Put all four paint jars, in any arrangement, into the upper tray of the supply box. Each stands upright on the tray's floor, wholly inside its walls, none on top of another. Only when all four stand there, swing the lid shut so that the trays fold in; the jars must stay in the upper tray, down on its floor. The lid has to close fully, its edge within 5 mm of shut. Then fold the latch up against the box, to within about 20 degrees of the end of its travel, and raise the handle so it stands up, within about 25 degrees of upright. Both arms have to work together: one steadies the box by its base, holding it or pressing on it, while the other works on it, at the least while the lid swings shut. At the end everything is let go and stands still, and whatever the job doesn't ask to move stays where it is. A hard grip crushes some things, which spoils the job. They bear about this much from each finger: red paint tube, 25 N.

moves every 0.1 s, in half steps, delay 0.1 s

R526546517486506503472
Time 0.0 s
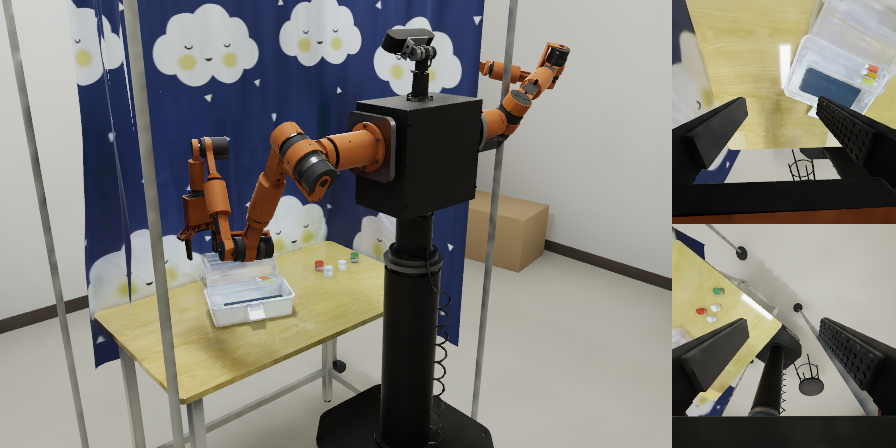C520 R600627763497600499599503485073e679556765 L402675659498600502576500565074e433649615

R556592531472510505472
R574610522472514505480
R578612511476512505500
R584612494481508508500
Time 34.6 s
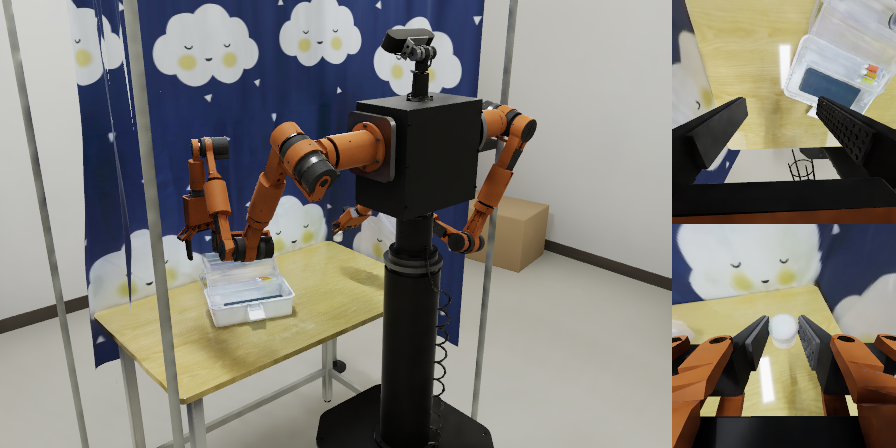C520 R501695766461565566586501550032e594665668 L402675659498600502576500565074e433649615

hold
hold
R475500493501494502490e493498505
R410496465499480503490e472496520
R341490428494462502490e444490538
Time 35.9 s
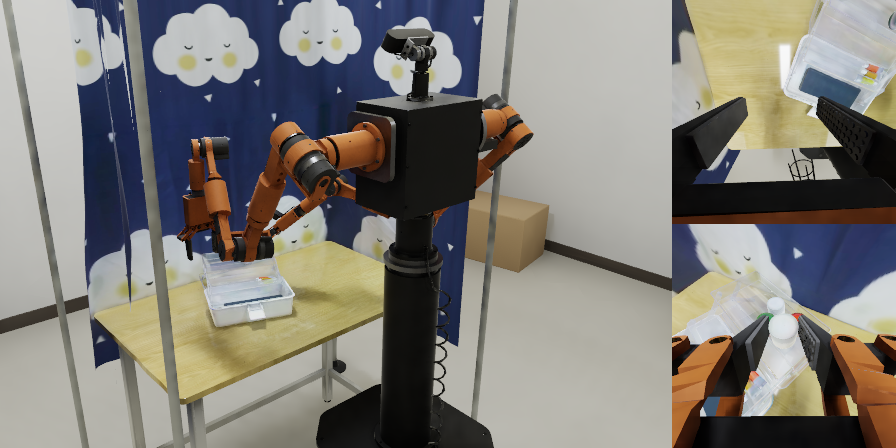C520 R435688725428565526535500594032e568655687 L402675659498600502576500565074e433649615

R499500498
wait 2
R496534502
R493568503497500499490
R494554502e507508538
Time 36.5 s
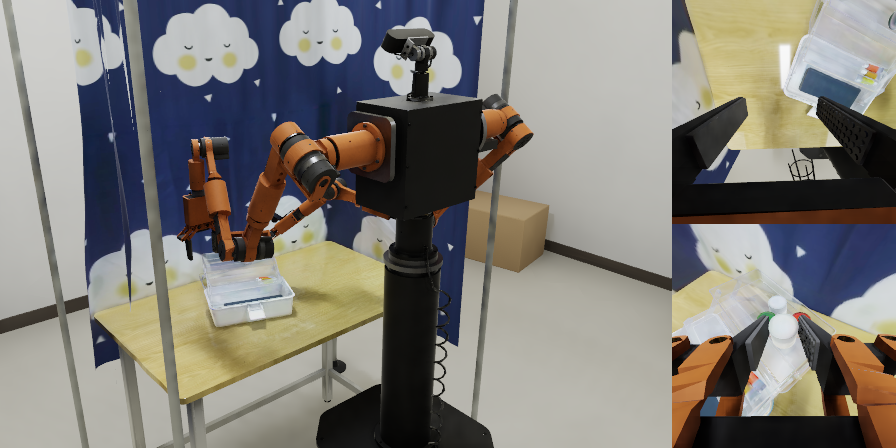C520 R434692725428565526534500594032e568655688 L402675659498600502576500565074e433649615

R494526502e505506545
R498508505502500499514
R501502502502500499509
R500500500500500500507
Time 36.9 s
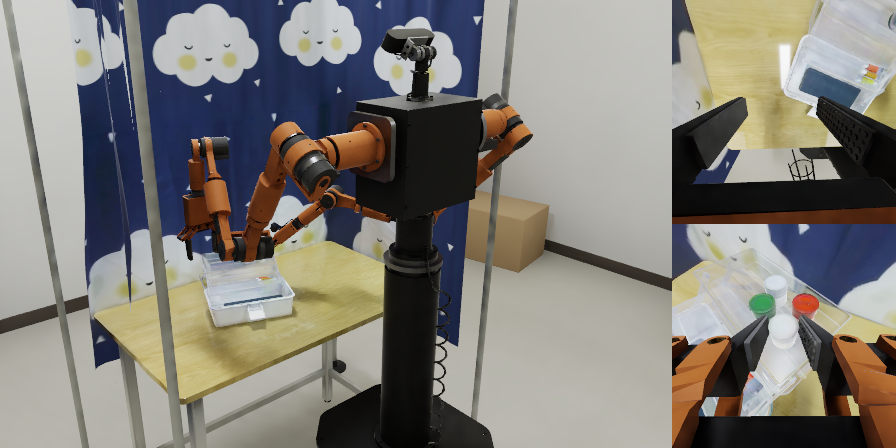C520 R434699725429565526535501594037e569657693 L402675659498600502576500565074e433649615

hold
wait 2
R513456495
R524412490
R517446493e504504516
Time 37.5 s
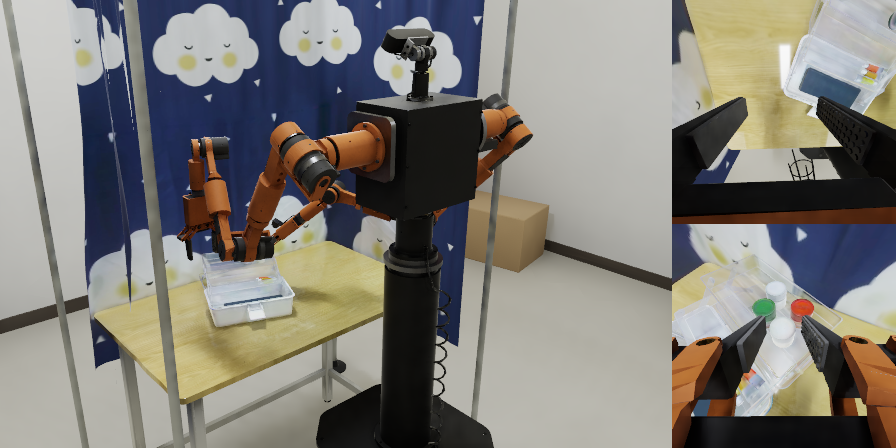C520 R436692724429566526535501594040e569657693 L402675659498600502576500565074e433649615

R504490498e505504522
hold
hold
hold
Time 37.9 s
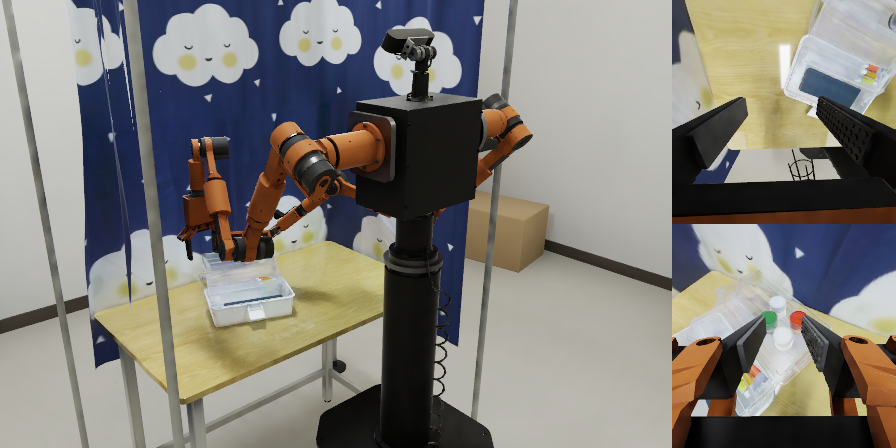C520 R436687724429565526535501594040e570657694 L402675659498600502576500565074e433649615

hold
R504504490501498502500e508506493
R514518464499492503500e527518472
R527532433498488505500e549528445
R543540409497486510500e572534421
R558538394497484510500e589532401
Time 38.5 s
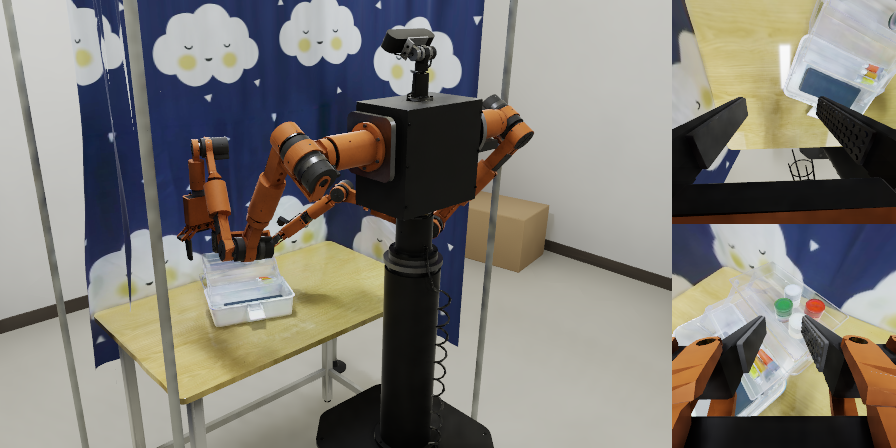C520 R440691714425562521528502596040e577661686 L402675659498600502576500565074e433649615

R570530392500486511500e597522389
R578520399501490513500e603510382
R583510412500494511500e602494385
R581502428501498508500e593482395
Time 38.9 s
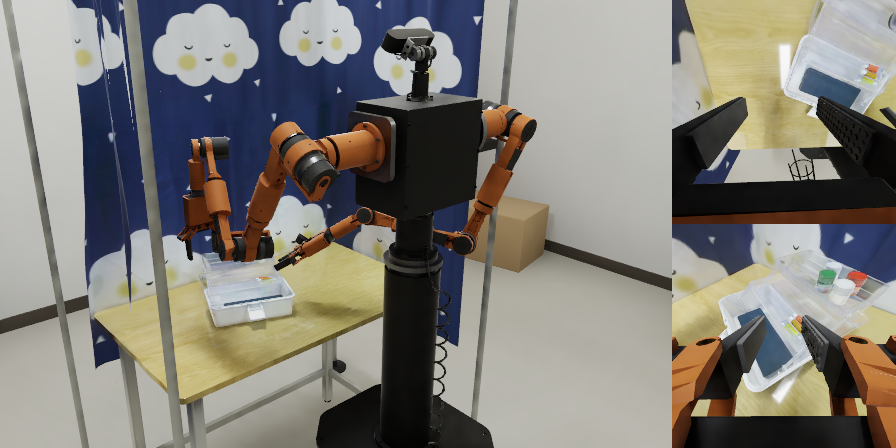C520 R455696692418555514517502598040e598665663 L402675659498600502576500565074e433649615

R573496446503500507500e580474409
R557494464504502505500e561474432
R535498479e534484460
R514500492e512494487
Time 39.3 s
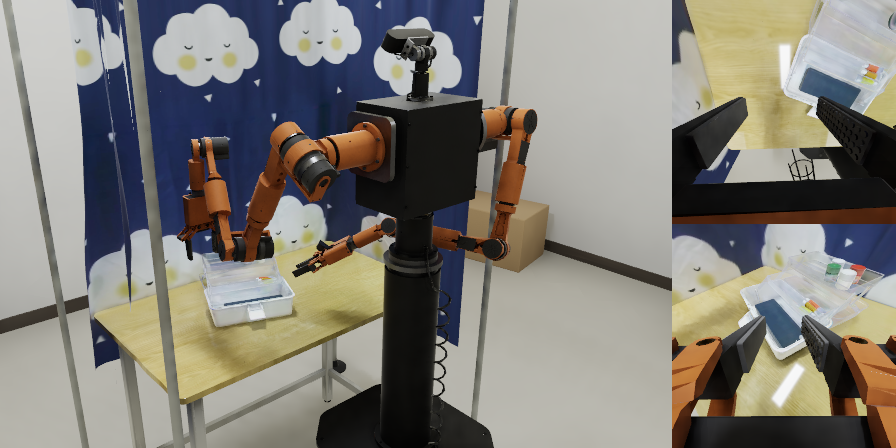C520 R469695681415551515517501598040e613661646 L402675659498600502576500565074e433649615

hold
hold
hold
hold
R499534503500500500517 L497510525499480492492
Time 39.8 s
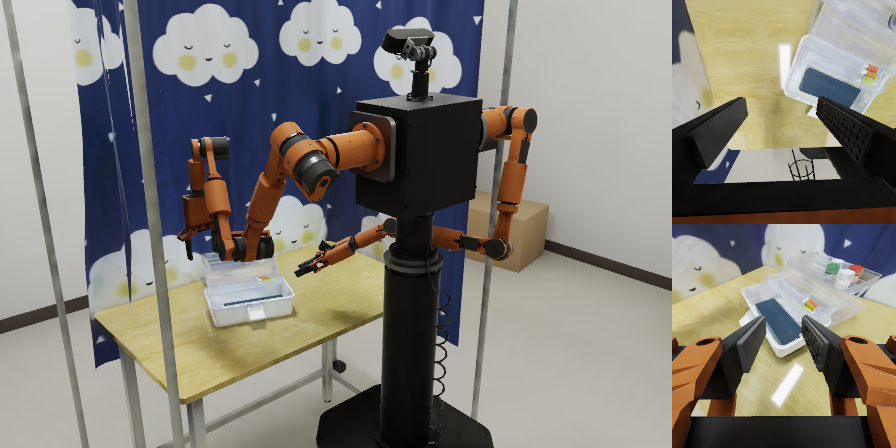C520 R470695681415551515518500598040e614660645 L402675659498600502576500565074e433648616

R499568503500500500517 L494522550498460486492
R499592503500500500528 L496522558498456486488
R496604502500500500519e509532563 L497522557498456484493
R486592503500500500512e493528561 L498522559498458484490
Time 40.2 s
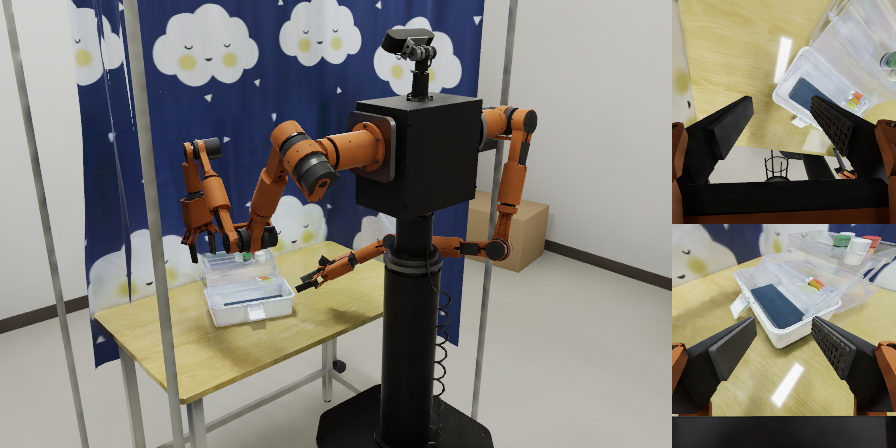C520 R470711681415551515518501598064e615664651 L401679668507600501555495584062e435645623

R475576508 L500520558498458486493
R466548507 L502518558497456486490
R461526510 L502520558496458484494
R468510506500500500496 L502518558496458484490
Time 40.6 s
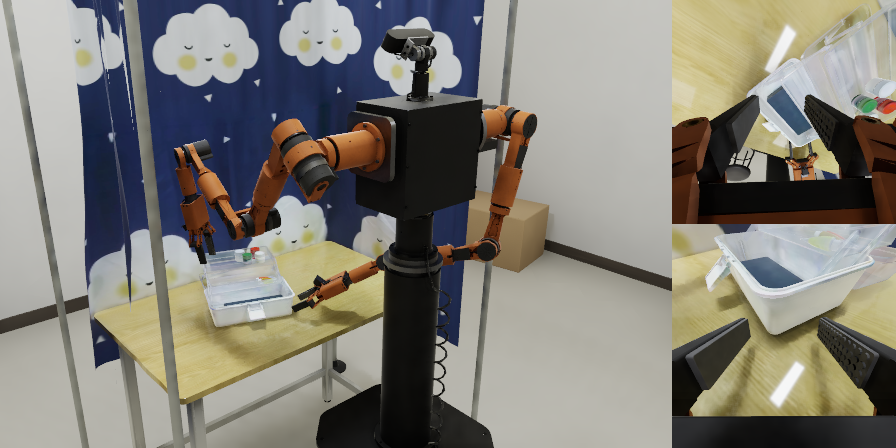C520 R465726683415551515518500598071e611667660 L401684680518598502523494597050e437638633

R478500505 L504516557497458486493
R487498501500500500491 L506516556497458486489e489468522
R496498502500500500493 L507516553497458486493e485466517
R500500500500500500491e503506514 L508516553495460487490
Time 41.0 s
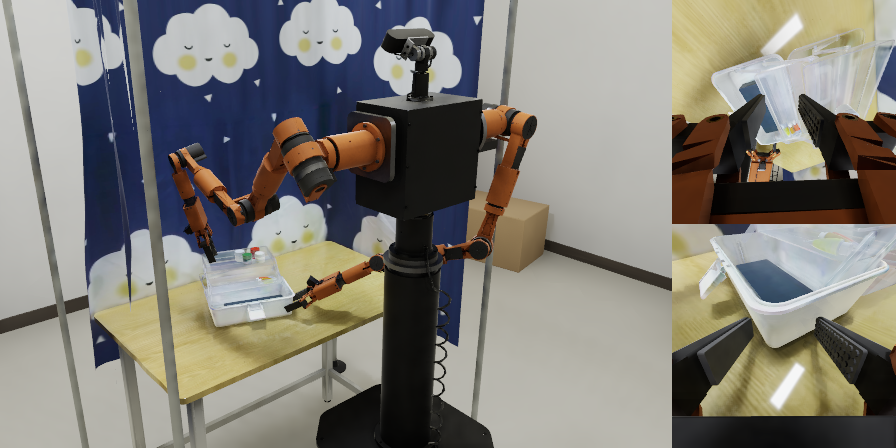C520 R460726683415551515518500598064e607667662 L402689693528596507488497599037e436630639

R500500500500500500494e503506514 L509514555494458485494
L505506533499478492500
L499498507
hold
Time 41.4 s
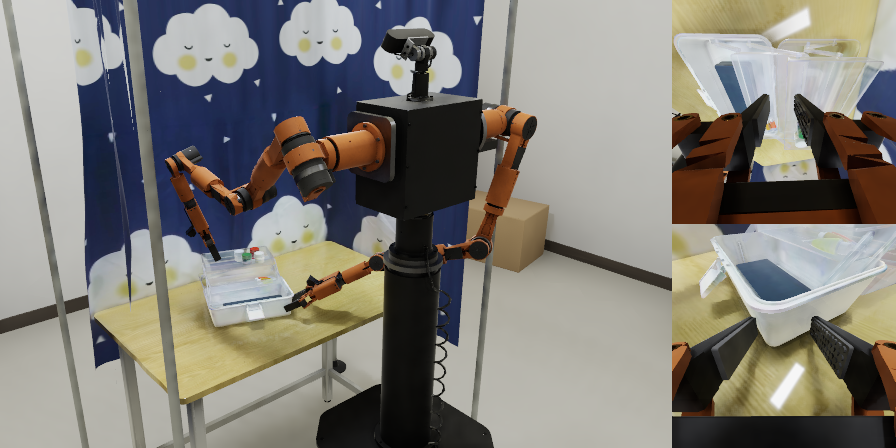C520 R460726683415551515518500598058e607668664 L403691701533594511466501594029e434624642

hold
hold
R500500500500500500495
R500500500500500500495
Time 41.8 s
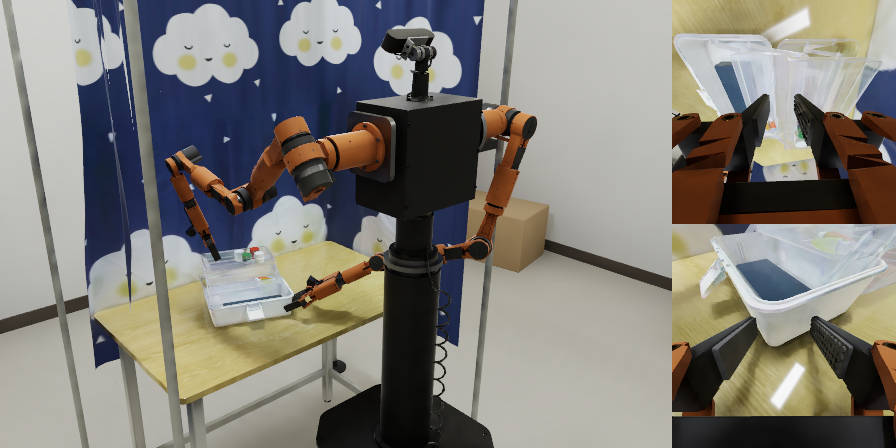C520 R460726683415551515518501598058e607668664 L403691701532594511466501594029e434624642

R500500500500500500495
R500500500500500500492
R500500500500500500495
R500500500501500502492
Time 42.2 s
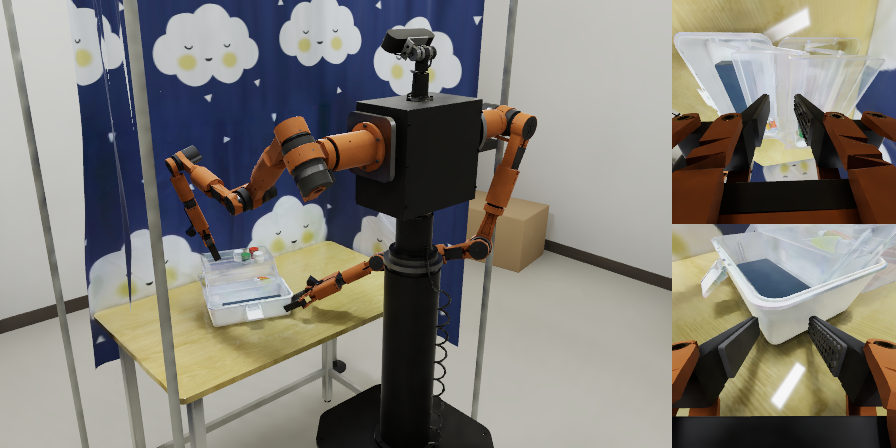C520 R460726683415551515518501598052e607668664 L403691701532594511466501594029e434624642

R500500500500500500494
R500500500500500500495
hold
hold
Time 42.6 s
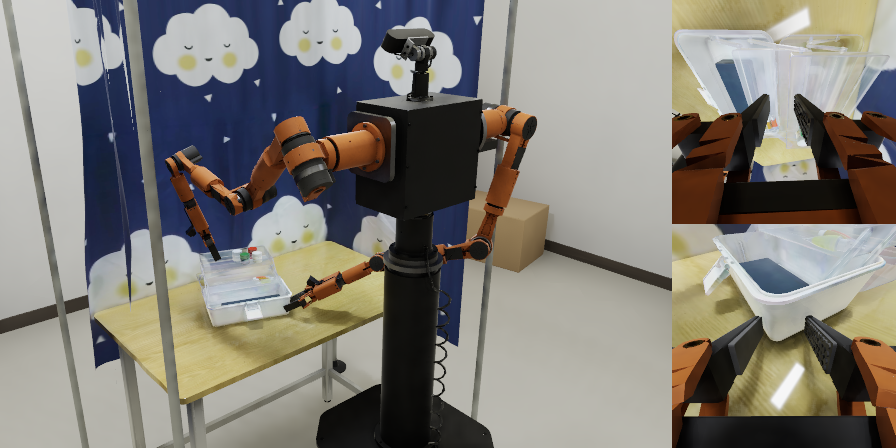C520 R460726683415551515518501598047e607668664 L403691701532594511466501594029e434624642

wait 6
L502528510
L504552520498498501500
L507548512
L511538506
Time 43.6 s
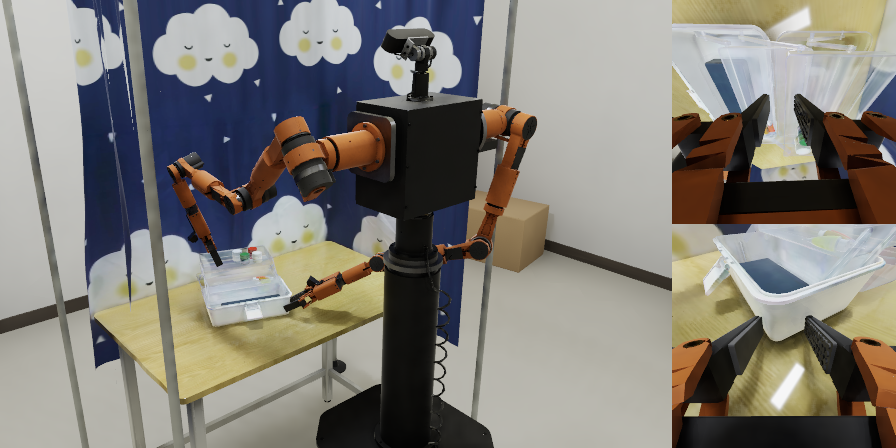C520 R460726683415551515518501598047e607668664 L404698703533594511466501594029e434624642

L510526503
L506516500
L502506499500500500495
L500502500500500500495e493504492
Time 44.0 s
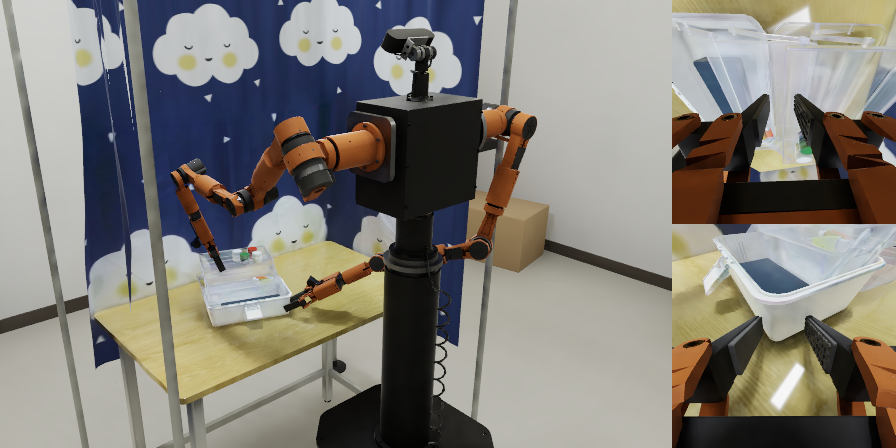C520 R460726683415551515518501598047e607668664 L405702704533594511466501594028e435625642

L500500500500500500492e493504492
L500500500500500500492
L500500500500500500492
L498500501500500500492
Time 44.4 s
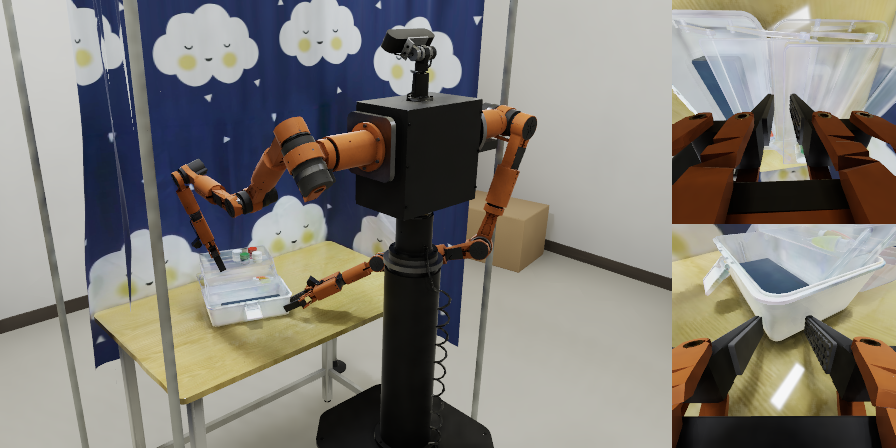C520 R460726683415551515518501598047e607668664 L406702704533594511466501594017e434626641

L500500500500500500493
L500500500500500500494
L500500500500500500495
L500500500500500500495
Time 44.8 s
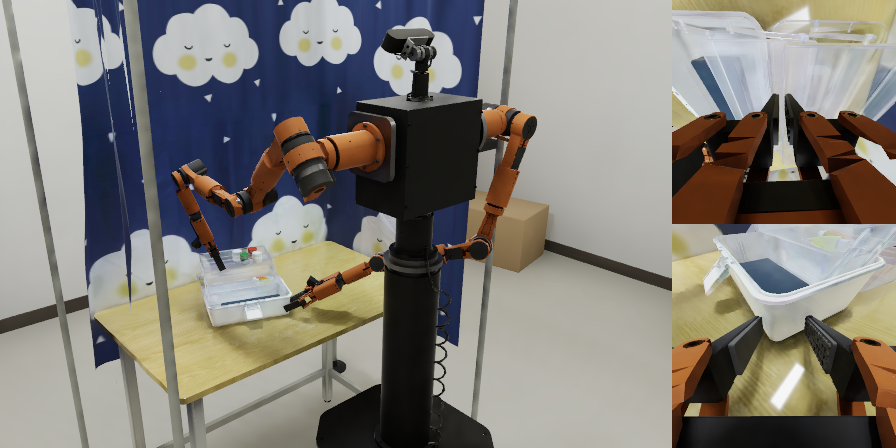C520 R460726683415551515518501598047e607668664 L406702704532594511466501594004e434626641

hold
hold
hold
L503494497500500500506
L505488491
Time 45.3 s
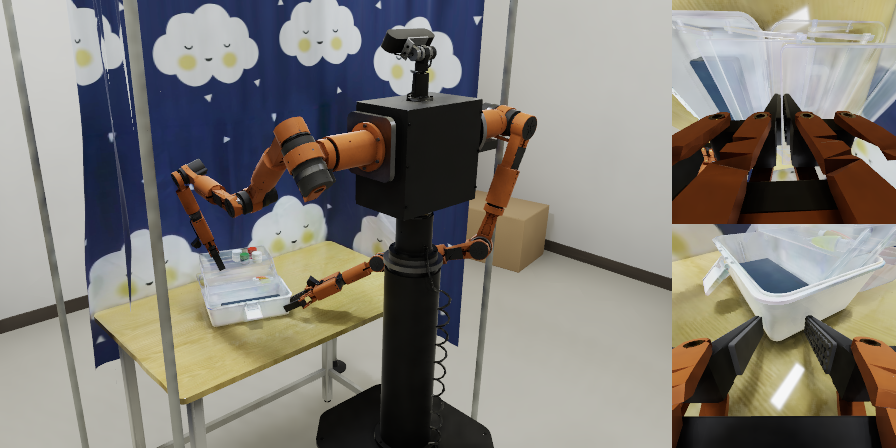C520 R460726683415551515518501598047e607668664 L406702704532594511466501594002e435626641

L510482483
L512478476
L515476468
L516474461
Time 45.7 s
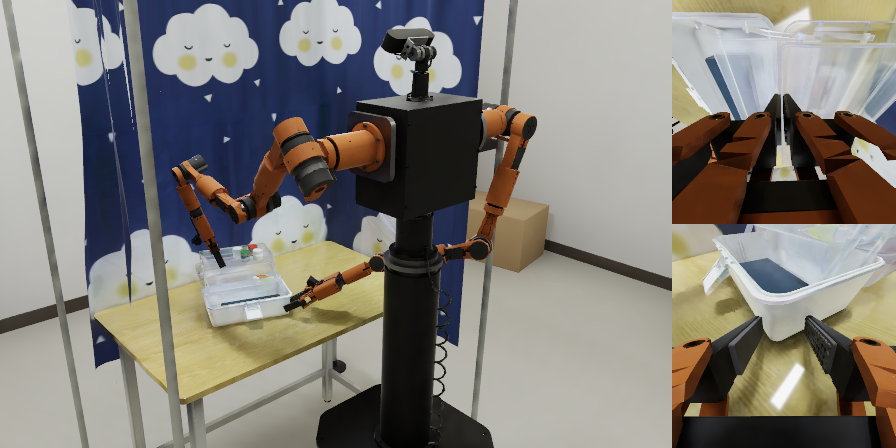C520 R460726683415551515518501598047e607668664 L407697700532594511466501594002e437631639

L518480454e512542471
L521486450e510544466
L520494449
L520500449
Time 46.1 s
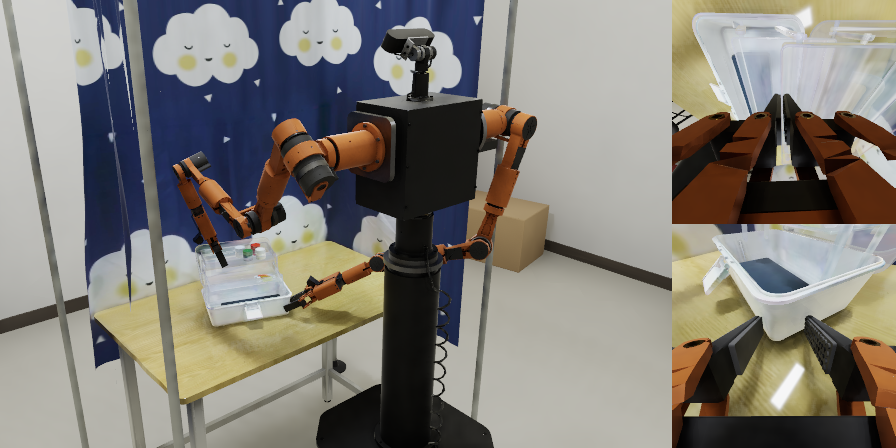C520 R460726683415551515518501598047e607668664 L411693690532594511465501594002e441639634

L519504456
L515508462
L510508472e501524471
L508508477e498520473
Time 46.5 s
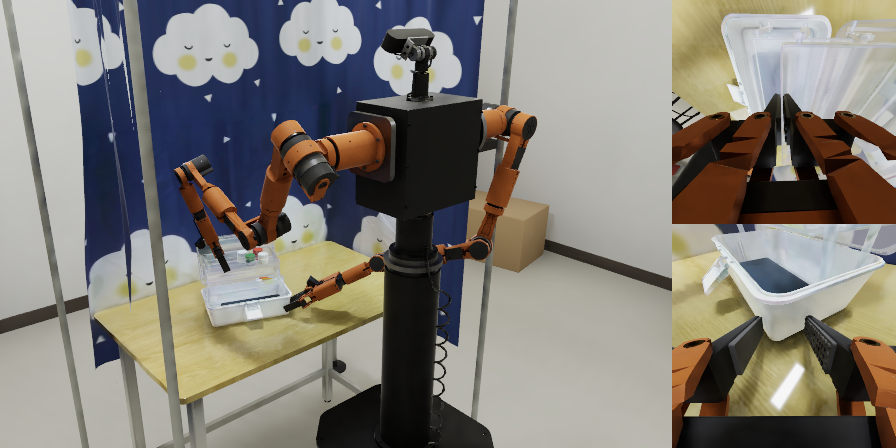C520 R460726683415551515518501598047e607668664 L414694681532594511465501594002e444645630

L505506487
L503502497
L500500500500500500516
L500500500500500500516
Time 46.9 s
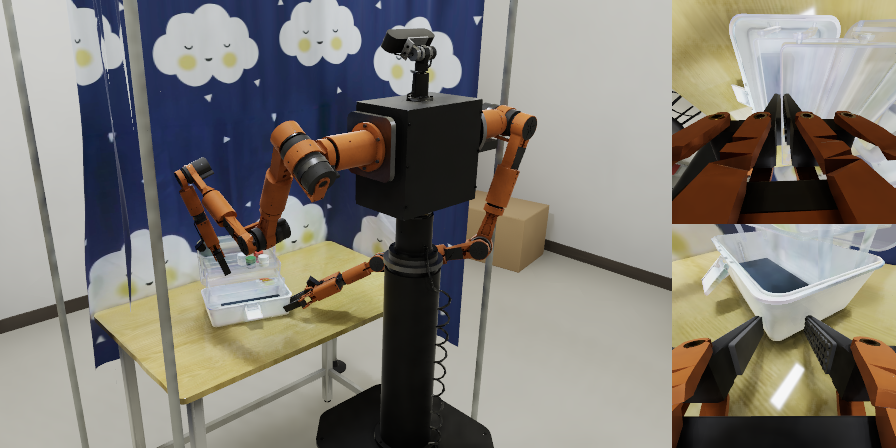C520 R460726683415551515517500598047e607668664 L415695679532594511465501594004e444648627

L500500500500500500512
hold
hold
hold
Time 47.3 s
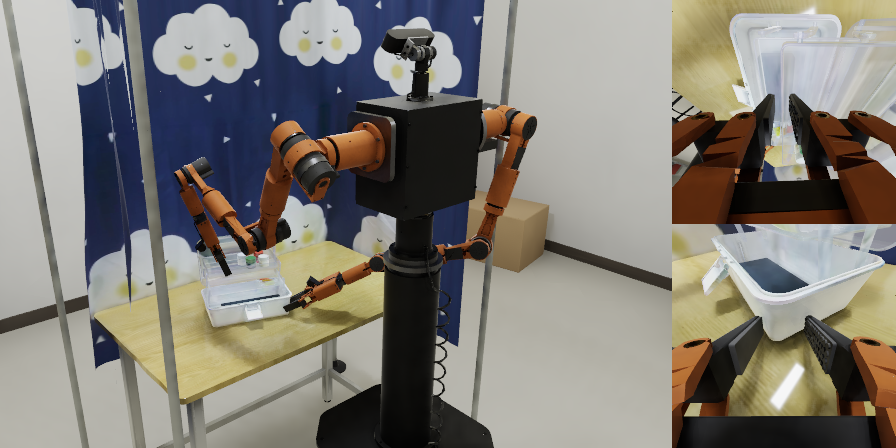C520 R460726683415551515517500598047e607668664 L415695679532594511465501594016e444647627

hold
L495486498
L492474497
L483454496500500500517
L477436492500500500517
L461444511503498501518
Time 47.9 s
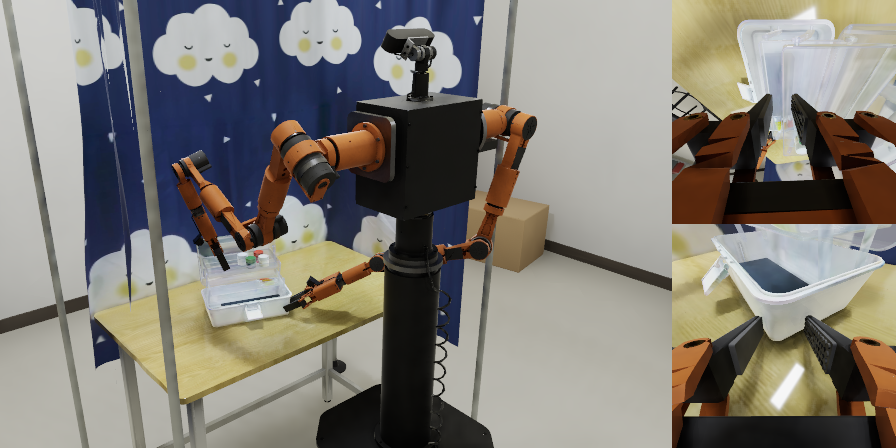C520 R460726683415551515517500598047e607668664 L413687678533594510466502594027e441644629

L448458532503496503509
L447462534503494503512e452454509
L450464536503494503508e454454508
L452470537503496503512
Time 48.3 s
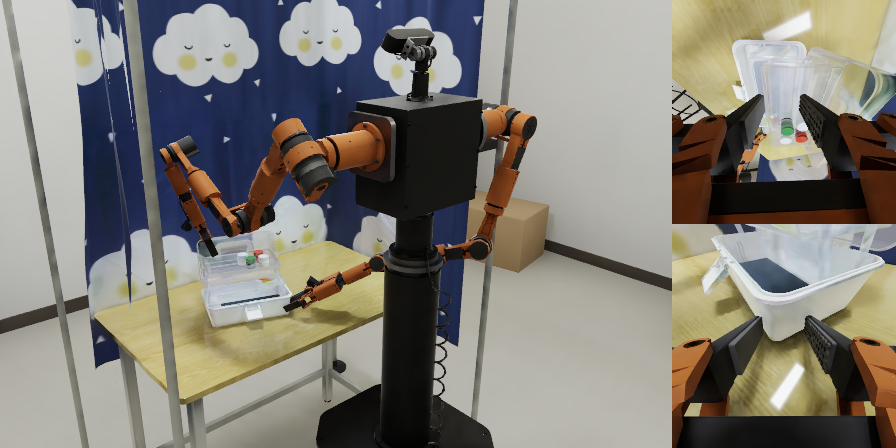C520 R460726683415551515517500598047e607668664 L403678683531594513463499593043e433635632

L458474539504496500508
L466484544504496500512
L472492548504496500508
L480502551504496500512
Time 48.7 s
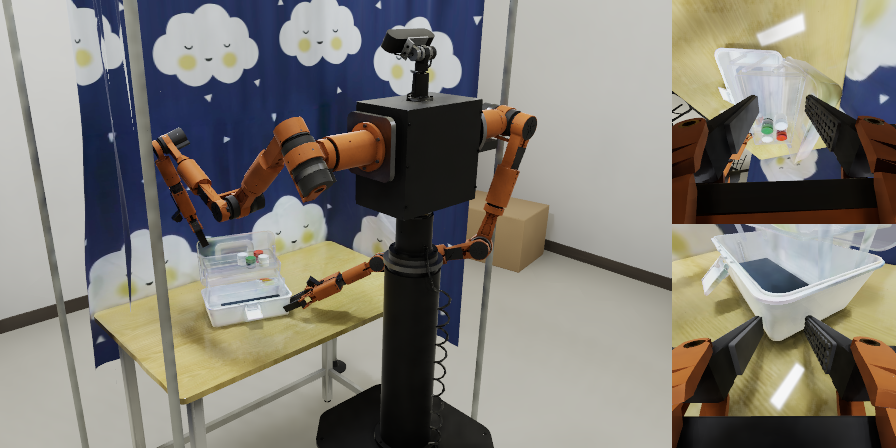C520 R460726683415551515517500598047e607668664 L395674692530594517460496591055e426626635

L483508554504496500509
L488514555504496500512
L490514556505496502509
L495508530503498501506
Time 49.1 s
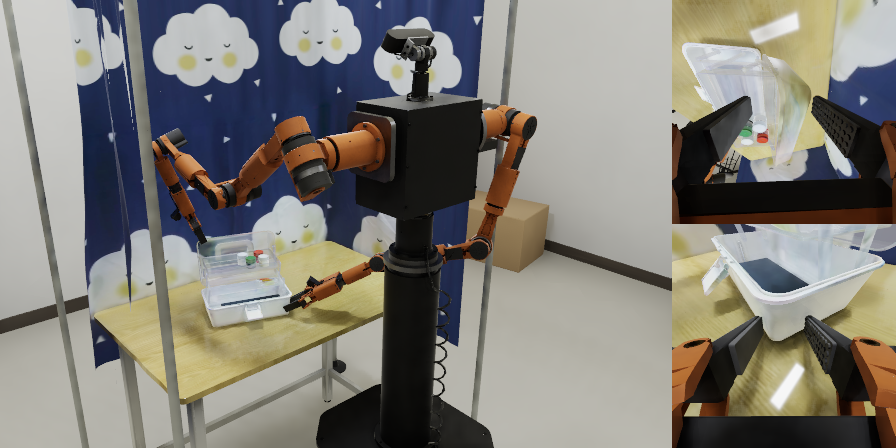C520 R460726683415551515517500598047e607668664 L392677704529593521457493590068e424619637

L499500507
hold
hold
hold
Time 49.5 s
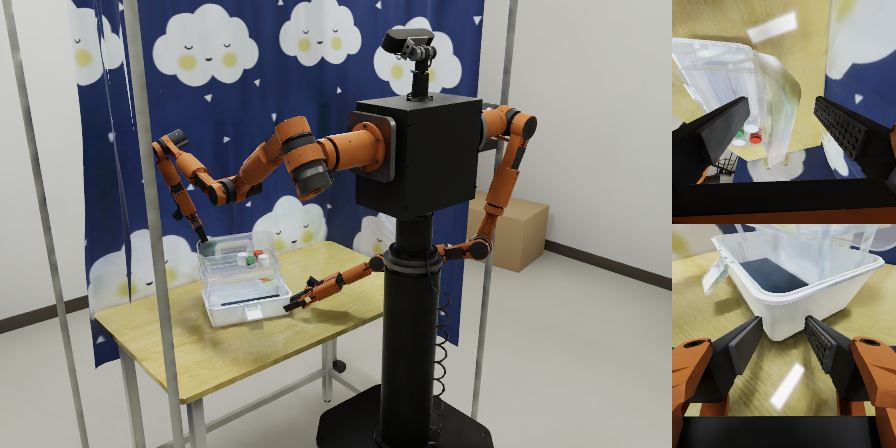C520 R460726683415551515517500598047e607668664 L392677707529593522457493590070e424617639

hold
L502522504496498500500
L504546509492496497500
L509548511
L511540511
L509526505500500500495
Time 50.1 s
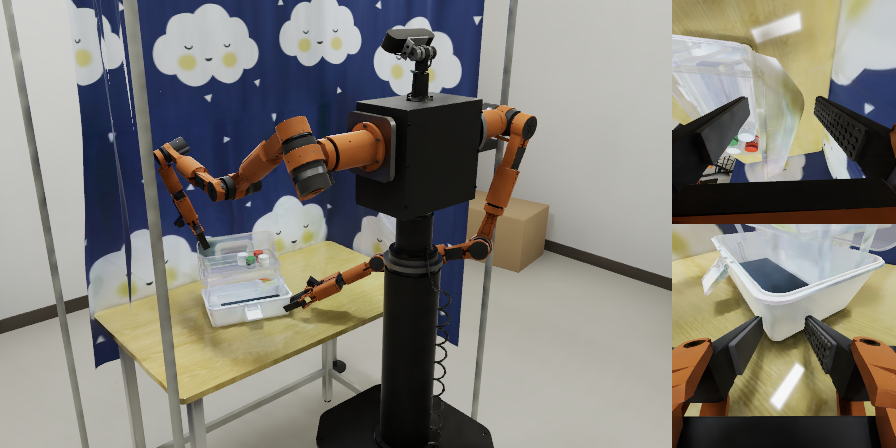C520 R460726683415551515517500598047e607668664 L393685709530593519455496589070e424615640

L503512503500500500495
L502498495505500502495
L503490486512502504492
L510488466520504507492
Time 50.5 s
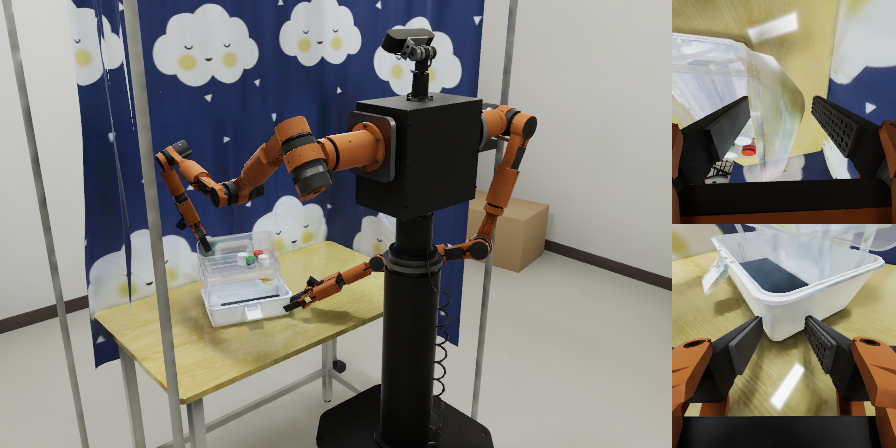C520 R460726683415551515517500598047e607668664 L393686709528593522456492589065e427621638

L516488448525506509492
L519494440525506509495
L520494442525506509500
L519500436528506510500e542582429
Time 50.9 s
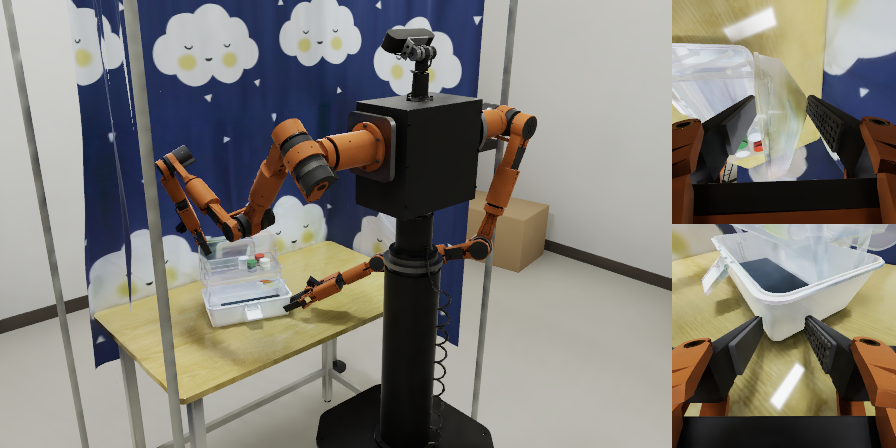C520 R460726683415551515517500598047e607668664 L396683699523589539461472588055e436641627

L519506430531506511500e547582420
L516516429535504516500
L511520431541500520500
L507526439535498518500
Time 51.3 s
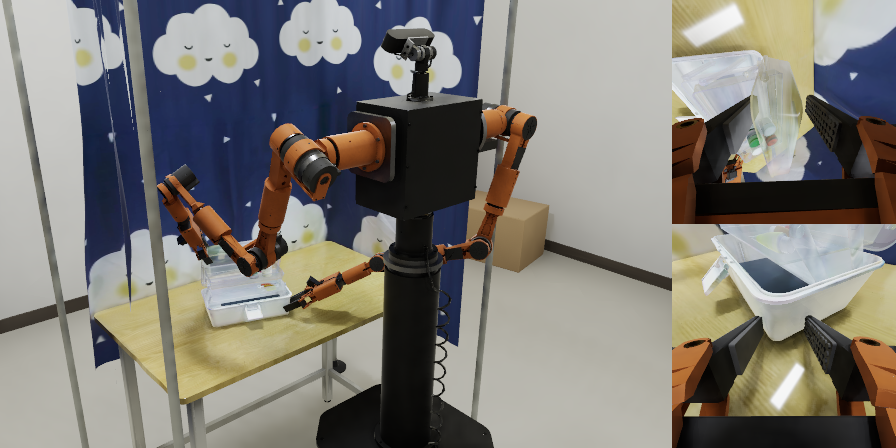C520 R460726683415551515517500598047e607668664 L399684684516578560470446578054e448658611

L505530448530496516500
L502526462524496512500
L499520472519496510500
L500512485510498504500
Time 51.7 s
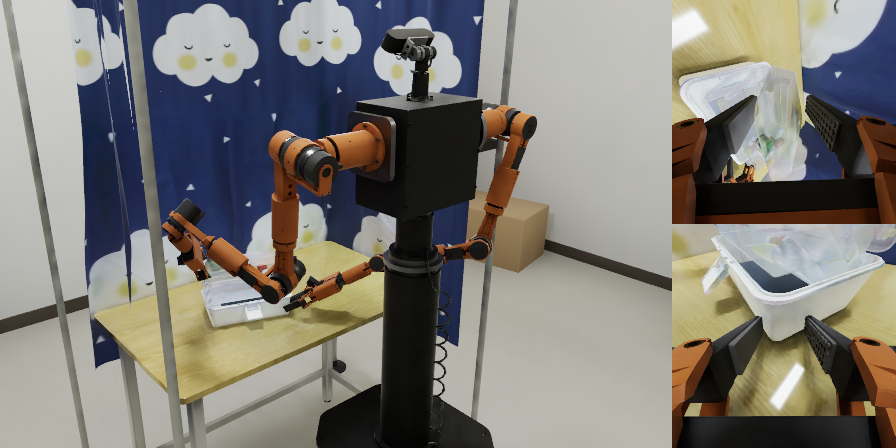C520 R460726683415551515517500598047e607668664 L400689674506565576476427564054e463668596

L500504496
hold
hold
hold
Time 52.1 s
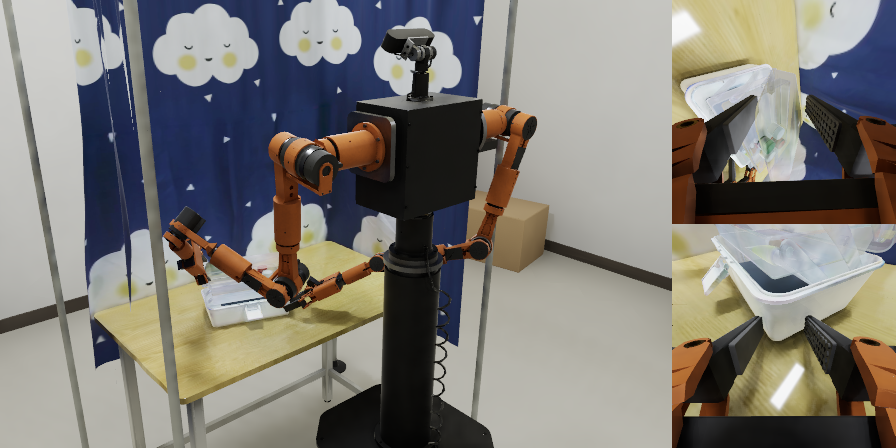C520 R460726683415551515517500598047e607668664 L400691673505562578476425562054e466669594

R500500500500500500495
R500500500500500500495
hold
hold
hold
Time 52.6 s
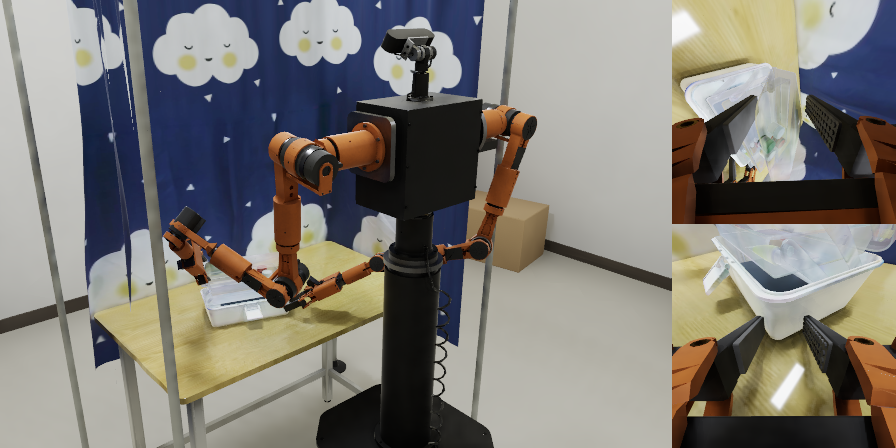C520 R460726683415551515518501598043e607668664 L400690673505562578476425561054e466669594

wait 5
L496504495506502504500
L491508489515502509500
L490516480519498510500
L492524475519496510500
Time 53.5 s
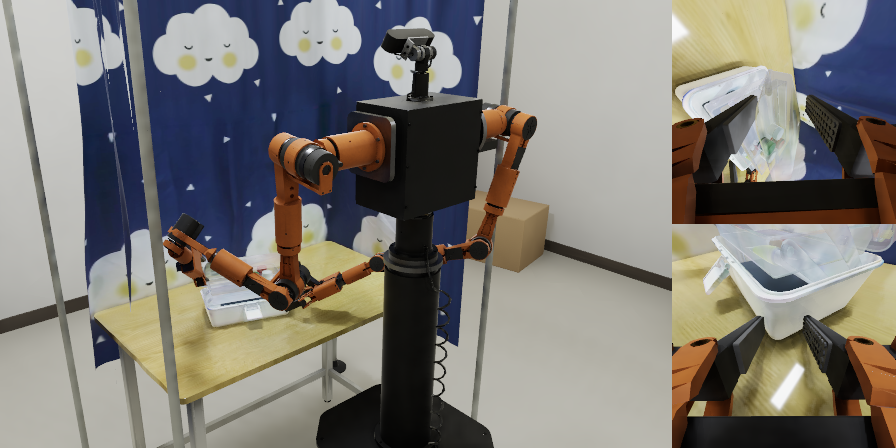C520 R460726683415551515518501598043e607668664 L398691672502556583481419556054e469670591

L500528474522492512500
L508530477523490514500
L511536478522486512500
L509536479525484514500
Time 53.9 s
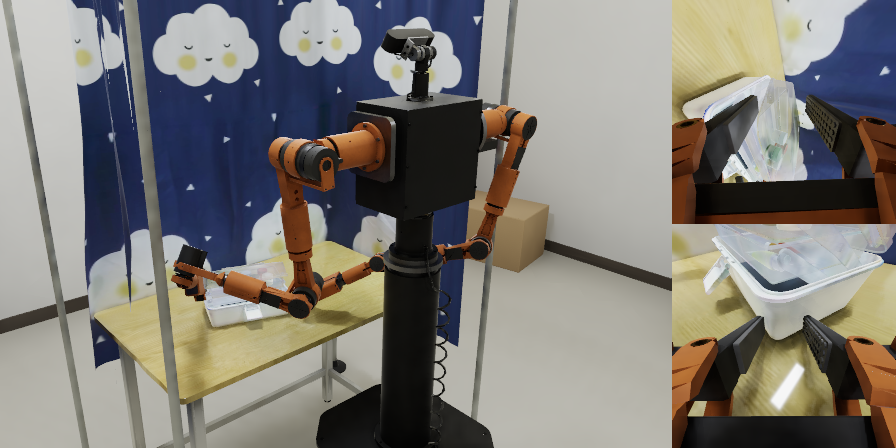C520 R460726683415551515518501598043e607668664 L398697667492541591488409540054e481672585

L508532484523486510500
L506528489520488507500
L504516488510494503500e519500473
L504506488e505502465
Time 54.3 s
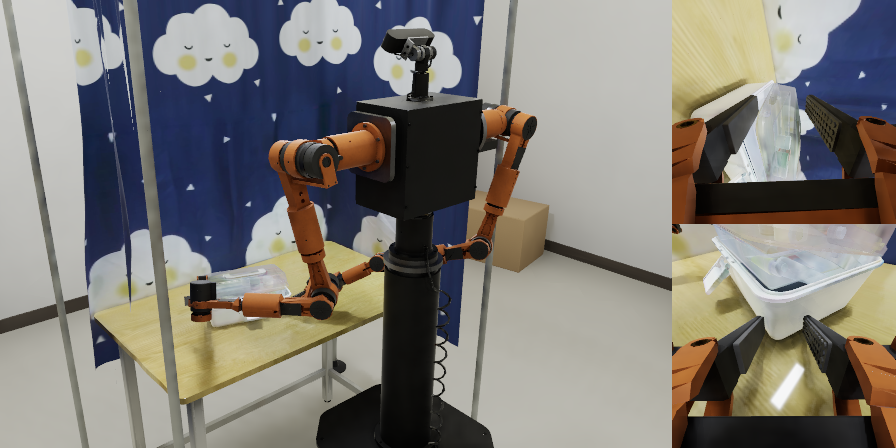C520 R460726683415551515518501598043e607668664 L400703664480526595492403525054e492671582

L511500463
L519494440
L556512462492520512500
L589532492486538523500
